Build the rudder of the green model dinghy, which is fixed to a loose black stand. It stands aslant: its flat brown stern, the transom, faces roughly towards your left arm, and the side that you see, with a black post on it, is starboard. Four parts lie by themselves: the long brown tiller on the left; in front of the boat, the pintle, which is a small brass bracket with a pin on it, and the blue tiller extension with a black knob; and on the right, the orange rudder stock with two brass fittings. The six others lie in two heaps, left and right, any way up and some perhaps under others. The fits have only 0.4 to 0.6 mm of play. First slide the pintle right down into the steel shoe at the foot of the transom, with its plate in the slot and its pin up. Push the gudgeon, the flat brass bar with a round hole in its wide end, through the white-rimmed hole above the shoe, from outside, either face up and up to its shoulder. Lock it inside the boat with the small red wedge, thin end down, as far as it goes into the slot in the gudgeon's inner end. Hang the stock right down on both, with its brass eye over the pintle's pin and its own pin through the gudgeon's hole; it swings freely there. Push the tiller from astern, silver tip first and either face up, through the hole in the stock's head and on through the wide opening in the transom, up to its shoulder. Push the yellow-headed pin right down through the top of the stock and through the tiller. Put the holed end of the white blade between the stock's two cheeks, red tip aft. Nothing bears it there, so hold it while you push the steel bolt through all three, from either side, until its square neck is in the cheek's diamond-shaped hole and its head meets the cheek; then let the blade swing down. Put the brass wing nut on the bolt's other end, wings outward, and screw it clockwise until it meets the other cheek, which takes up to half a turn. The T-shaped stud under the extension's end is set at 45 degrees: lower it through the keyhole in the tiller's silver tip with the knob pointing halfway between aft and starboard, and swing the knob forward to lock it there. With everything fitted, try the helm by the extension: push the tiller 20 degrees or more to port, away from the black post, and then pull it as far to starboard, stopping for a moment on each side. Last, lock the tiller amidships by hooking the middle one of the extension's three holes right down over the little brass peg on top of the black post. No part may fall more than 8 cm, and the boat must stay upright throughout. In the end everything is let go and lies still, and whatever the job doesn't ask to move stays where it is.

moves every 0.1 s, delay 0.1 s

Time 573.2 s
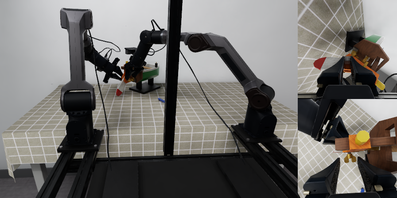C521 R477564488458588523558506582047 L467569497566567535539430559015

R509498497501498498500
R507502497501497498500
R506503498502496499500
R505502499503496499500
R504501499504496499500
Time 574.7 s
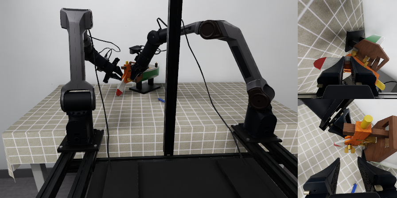C521 R483563484455585529544494589047 L467569497566567535539430559015

R505502498509492500500
R506502497510491500500
R506502497511491500500
R505503497513490500500
R505503498513490500500
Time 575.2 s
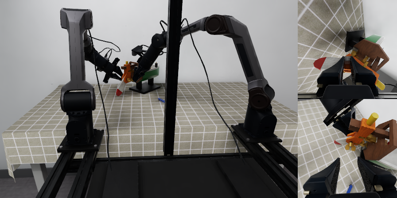C521 R485564482451580534535483592047 L467569497566567535539430559015

R505502498515489500500
R505502498517488500500
R505502498519487500500
R504503497521486500500
R503502498522486501500
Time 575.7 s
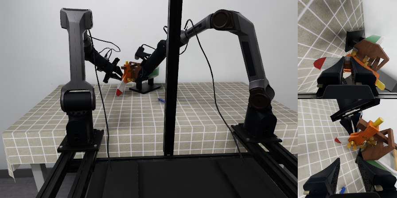C521 R488565481444572542520463591047 L467569497566567535539430559015

R502502498522486501500
R502502500522487501500
R503502502522488500500
R502501503523489500500
R501501503523490501500
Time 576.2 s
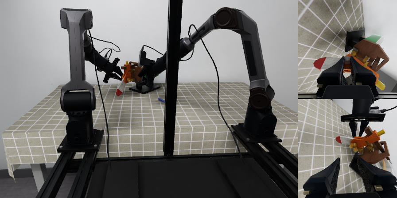C521 R488566480434557549503437578047 L467569497566567535539430559015

R499502503523490501500
R499504504522491500500
R499507505522492499500
R499508505523492499500
R498508506523493500500
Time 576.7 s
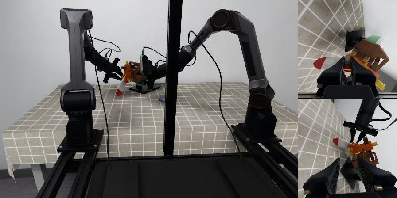C521 R487565480426539555496416554047 L467569497566567535539430559015

R498508507524494500500
R498507508523495501480
R498507508523495501480
R500506507515497500490
R499506507514498501500
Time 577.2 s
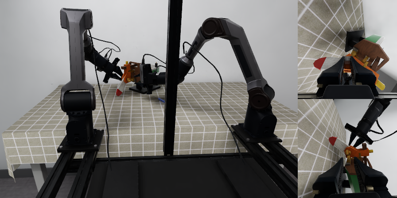C521 R484566482420519557494403524028 L467569497566567535539430559015

R498505508514499501500
R499504507512499501500
R499503507511500501500
R498503508510500502500
R499503507507500501500
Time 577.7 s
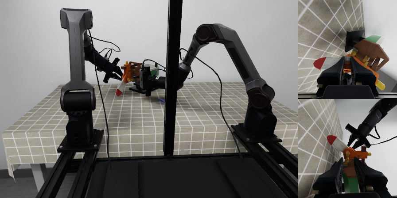C521 R482567483418508557496400507027 L467569497566567535539430559015

R501504506504500500500
R503504505
R503504504
R503504504
R503504504
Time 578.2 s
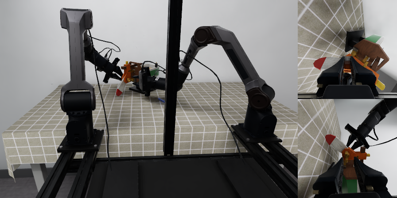C521 R482566484417504556496400503027 L467569497566567535539430559015

R503504504
R502502502
hold
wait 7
R496500501500501502500
R491501502
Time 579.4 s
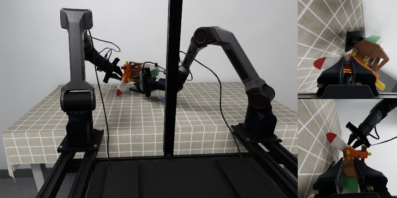C521 R482567485418505557496400502027 L467569497566567535539430559015

R489501504500502503500
R489500505500502503500
R490500503500502503500
R492500501
R493500502
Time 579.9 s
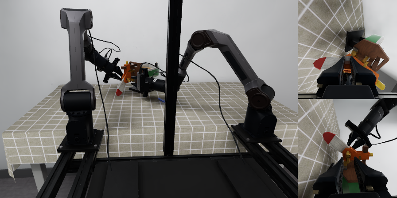C521 R479568487419501558499400501027 L467569497566567535539430559015

R492500503
R493500502
R494502501
R495504500
R496505499499500499495
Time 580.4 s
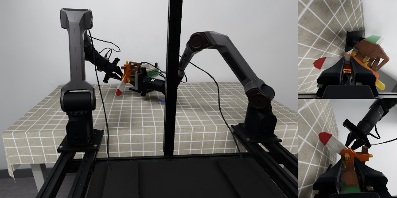C521 R477567489419499559502400500027 L467569497566567535539430559015

R497505499498500499495
R497504499498500499495
R497503499498500499495
R498504498498500499495
R498504498499500500495
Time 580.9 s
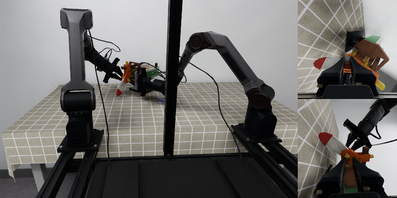C521 R477567489419499559501400500019 L467569497566567535539430559015

R499502499499500500495
R500501500499501500495
R500500500499501500495
R500499500500500500495
R500499500500500500495
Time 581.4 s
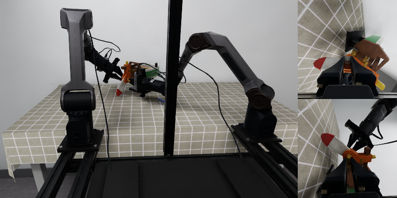C521 R476568488419500559501400502008 L467569497566567535539430559015

R500499500500500500495
R500499500500500500495
R500499500484499512495
R500499500468499524509
R499500500456498533500
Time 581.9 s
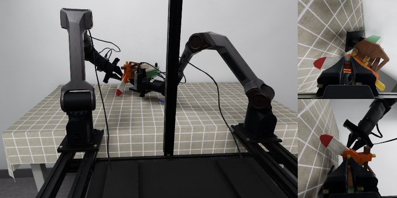C521 R476568488419500559508401511007 L467569497566567535539430559015

R499500501452498536500
R499500501450498536500
R499500500450498537500
R499500500450498537500
R499500500450498537500
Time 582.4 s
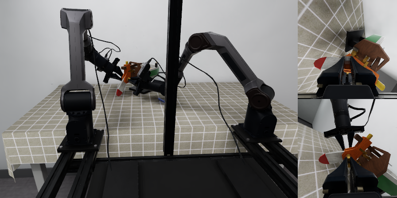C521 R476568489419500559549444567007 L467569497566567535540430559015

R499501500450498536500
R498501500451498536500
R498501500451498536500
R498501500451498536500
R499501500450498537500
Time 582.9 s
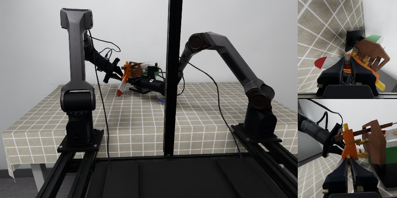C521 R476568489420500560557529577007 L467569497566567535540430559015

R499501500450498537500
R499501500451498537500
R498501500451498536500
R498501499466498525509
R498501499480499515500
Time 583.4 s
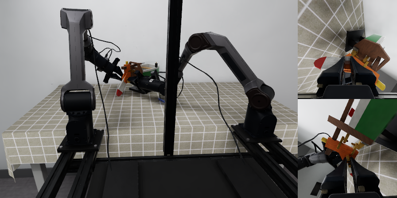C521 R476568490420500560528589537011 L467569497566567535540430559015

R498501499489499509509
R498501499492499506500
R499501499493500505500
R499501499495500504500
R499501499496500503500
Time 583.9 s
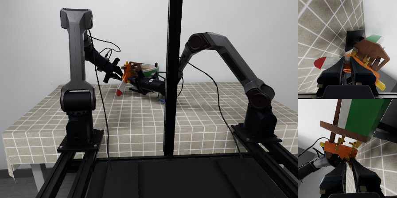C521 R476568490420500560520594527014 L467569497566567535540430559015

R498501499497499502509
R498501499
hold
hold
R499500499501500499514
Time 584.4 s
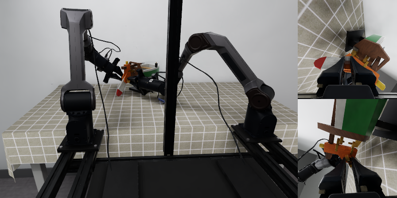C521 R476568490420500560517596523015 L467569497566567535540430559014

R499500499501500499512
R501500499503500498506
R505499501504501497500
R510499498504501496500
R512499495502501497500
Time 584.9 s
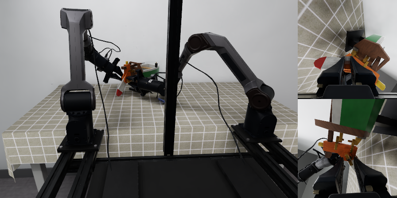C521 R475569489419501559516596521027 L467569497566567535540430559014

R514497495502501497500
R511492498
R510491498503500500500
R510491498
R511491497503501500500
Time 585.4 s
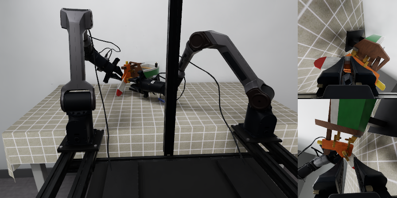C521 R478571486419505559520596520027 L467569497566567535540430559014

R512491497
R511491498503501500500
R508491500
R506491502503501500500
R505490503503501500500
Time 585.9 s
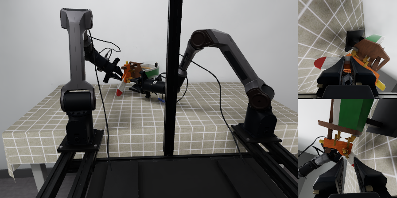C521 R480570484419505558520596519027 L467569497566567535540430559014

R505491502503501500500
R505493502
R505495502
R503496502
R502497502
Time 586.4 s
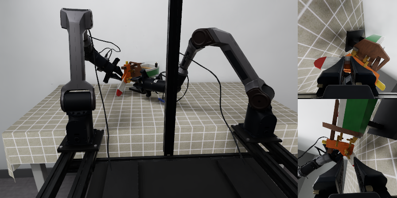C521 R481569485419505559521596521027 L467569497566567535540430559014

R501498501
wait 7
R500499498
R501498496500499498500
R503496495501500496500 L502499499500498499490
R504496494501500495500 L503499499500497499490
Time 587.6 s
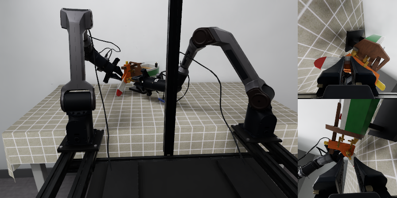C521 R482567485420504559521595522027 L467569497566567535540430559014

R506498493501500493500 L504499497500492499490
R508500491500500491500 L505499495501489500490
R513499488501501487500 L506499495501485500490
R517498486501501484500 L506499495501484500490
R522499482502501480500 L505499495500486500490
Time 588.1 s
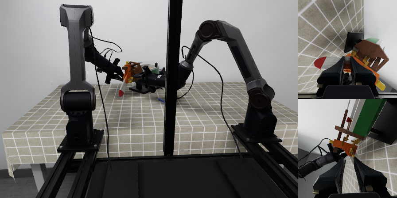C521 R487563482420510560530592526027 L468569495560566544530429564014

R525500480503501478500 L504499496500489500490
R527503477503501476500 L503499497500493500490
R528505476503501475500 L502500498500497500490
R529508476503501475500 L502499499500499500514
R529510476503501475500 L502499499501500501512
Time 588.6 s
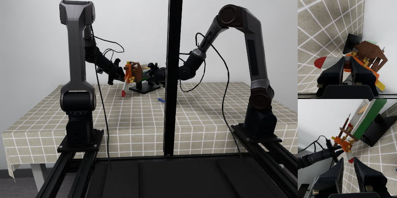C521 R498560474427528563556577531027 L469569495554566552522430568016

R529513476503501475500 L502499499500500500508
R528516476502501476500 L504501497
R528519476502501477518 L503501495
R527520476502501477518 L501500494
R527523476502500477509 L497493490
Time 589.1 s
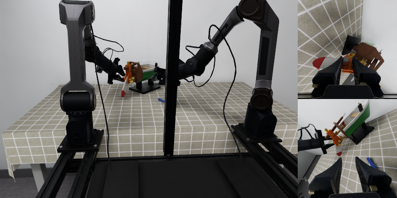C521 R511563466441544567578553534040 L468568496553566554520429567025

R528524476502500477500 L493486486
R528528475502500477500 L491483483
R528529476502500477500 L491483483
R520520483502501484500 L495490486
R517518486502501486500 L500497490
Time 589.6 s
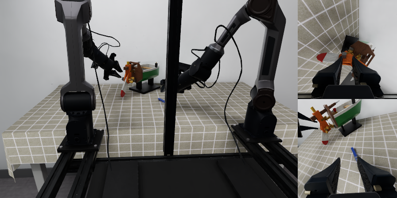C521 R522572457457557570590525535044 L464561492552565555520428567025

R515518488502501488500 L502502493
R514520488502500488500 L503503494
R513519489501500489500 L503503494
R508514492500500493500 L503503494
R507513493500500494500 L502502496
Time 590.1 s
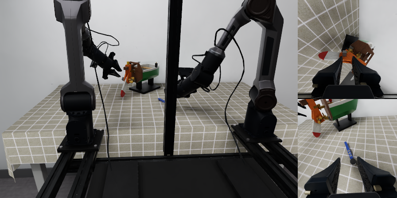C521 R528577453466560572593510535044 L464560491553566554520429567025

R506513493500500494500 L501501498
R507513493500500494500
R507512494500500494500
R506512494500500495500
R506512494500500495500
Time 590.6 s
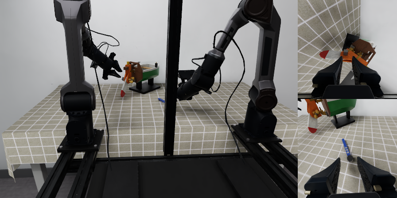C521 R530580451470561573594504535044 L464561490554566552521429567025

R505511494500500495500
R504509495499501497500
R503508496
R502507497
R501506497
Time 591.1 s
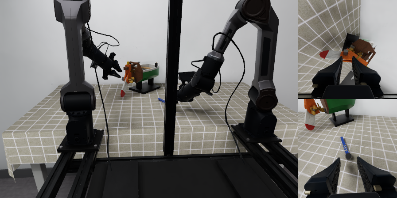C521 R532581450472561574594501535044 L464561490554566552521429567025

R501506497
R501506497
R501504498
R501503499
R500502499
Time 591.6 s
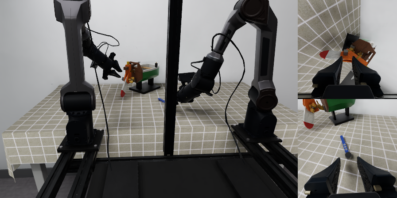C521 R532582450473562574594500535044 L464561490554566552521429568025

hold
hold
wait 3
R498505505
R497509509
R494512512500499502500
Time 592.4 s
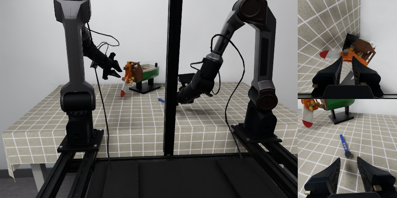C521 R532584450474563573594499534044 L464561490554566552521429568025

R492511514
R491508513
R492504510
R493502510
R494501510
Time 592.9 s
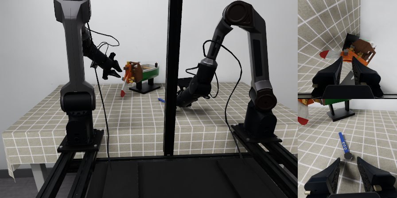C521 R531589453473564572594500535044 L464561490554566552521429568025

R494501511
R495501510
R495501509
R495502508
R496500507
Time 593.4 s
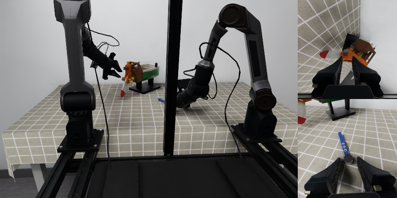C521 R530591456473564572594500535045 L464561490554566552521429568025

R496499505
R497499504
R497499503
R498499503
R498499503
R498499502
